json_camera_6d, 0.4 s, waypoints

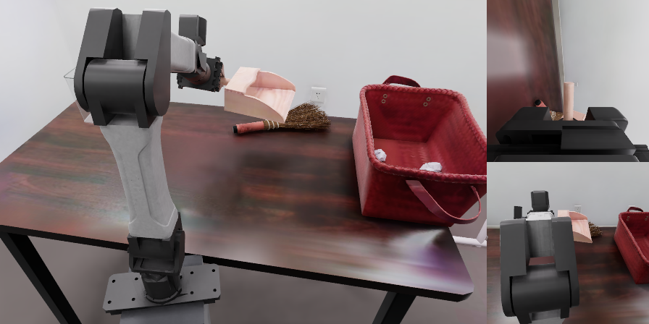R -57 -209 857, 5 -10 99, 18 -98 -10, 17. Camera 550, 0 -79 -62
{"arm": {"position": [-0.057, -0.209, 0.857], "rotation": [-0.983, -0.180, 0.028, 0.176, -0.979, -0.105], "gripper": 0.017}}

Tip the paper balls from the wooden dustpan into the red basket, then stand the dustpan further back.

{"arm": {"position": [-0.163, -0.187, 0.893], "rotation": [-0.991, -0.129, 0.030, 0.124, -0.984, -0.131], "gripper": 0.000}}
